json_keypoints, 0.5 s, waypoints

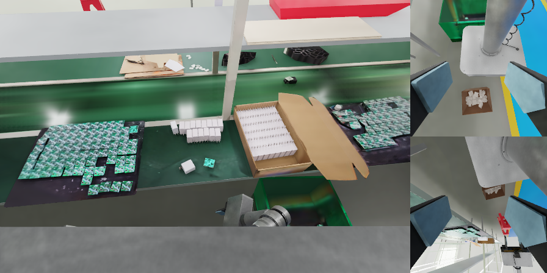R 233 -52 99, 13 48 -87, -96 26 1, 70. L 128 334 93, 0 -61 -79, -100 1 -1, 69. Base. Camera 74 1 851, 59 -1 -81, 0 -100 1
{"right": {"points": [218.0, -109.8, 203.0, 276.5, -63.5, 98.9, 190.1, -39.9, 99.4]}, "left": {"points": [127.8, 408.0, 187.5, 83.6, 334.5, 92.6, 172.2, 333.9, 93.1]}, "base": [0.0, 0.0, 0.000]}

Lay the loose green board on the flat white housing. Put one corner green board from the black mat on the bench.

{"right": {"points": [218.3, -110.0, 203.1, 276.0, -62.9, 99.1, 190.4, -39.6, 100.0]}, "left": {"points": [127.7, 408.2, 187.6, 83.2, 334.8, 92.6, 172.3, 334.5, 92.9]}, "base": [24.7, 0.3, 0.002]}
